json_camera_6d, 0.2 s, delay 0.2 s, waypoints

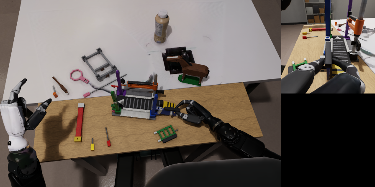R 142 67 856, -98 5 21, 6 -89 46, 12, tips -1 98 169, -1 134 177, -14 100 120, -32 100 120, -50 102 118. L -300 -6 617, 54 -76 37, -52 -64 -56, 76, tips -2 79 169, -8 165 174, 7 102 116, 26 106 115, 44 111 111. Camera 872, 0 -45 -90
{"right": {"position": [0.142, 0.067, 0.856], "rotation": [-0.211, -0.457, -0.864, 0.058, -0.888, 0.455], "gripper": 0.012, "thumb": [-0.001, 0.098, 0.169], "index": [-0.001, 0.134, 0.177], "middle": [-0.014, 0.100, 0.120], "ring": [-0.032, 0.100, 0.120], "little": [-0.050, 0.102, 0.118]}, "left": {"position": [-0.300, -0.006, 0.617], "rotation": [-0.659, -0.111, 0.744, -0.524, -0.642, -0.559], "gripper": 0.076, "thumb": [-0.002, 0.079, 0.169], "index": [-0.008, 0.165, 0.174], "middle": [0.007, 0.102, 0.116], "ring": [0.026, 0.106, 0.115], "little": [0.044, 0.111, 0.111]}}

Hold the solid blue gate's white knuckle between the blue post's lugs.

{"right": {"position": [0.137, 0.068, 0.854], "rotation": [-0.242, -0.460, -0.854, 0.061, -0.886, 0.460], "gripper": 0.000, "thumb": [-0.001, 0.097, 0.169], "index": [-0.001, 0.134, 0.177], "middle": [-0.014, 0.100, 0.120], "ring": [-0.032, 0.100, 0.119], "little": [-0.050, 0.102, 0.118]}, "left": {"position": [-0.300, -0.006, 0.617], "rotation": [-0.661, -0.111, 0.742, -0.521, -0.644, -0.561], "gripper": 0.081, "thumb": [-0.002, 0.081, 0.169], "index": [-0.008, 0.164, 0.174], "middle": [0.007, 0.102, 0.116], "ring": [0.026, 0.106, 0.115], "little": [0.044, 0.111, 0.111]}}
